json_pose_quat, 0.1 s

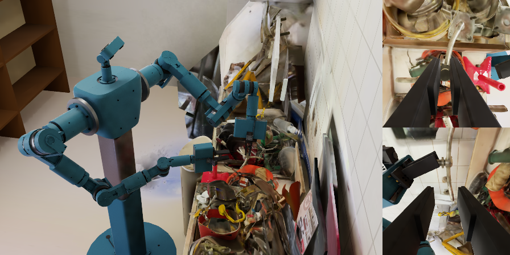R 501 206 242, 71 71 1, 0 1 -100, 26. L 590 244 271, 15 -34 -93, -91 -40 0, 10. Base. Head 21 48. Camera 1147 -1066 1366, -46 69 -56, 83 55 0
{"right": {"position": [0.501, 0.206, 0.242], "rotation": [0.656, -0.650, 0.273, -0.268], "gripper": 0.026}, "left": {"position": [0.590, 0.244, 0.271], "rotation": [0.106, 0.823, -0.535, 0.159], "gripper": 0.010}, "base": [0.000, 0.000, 0.000], "head": [0.359, 0.831]}

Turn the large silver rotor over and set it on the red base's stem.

{"right": {"position": [0.503, 0.208, 0.241], "rotation": [0.655, -0.651, 0.271, -0.270]}, "left": {"gripper": 0.000}, "head": [0.357, 0.830]}
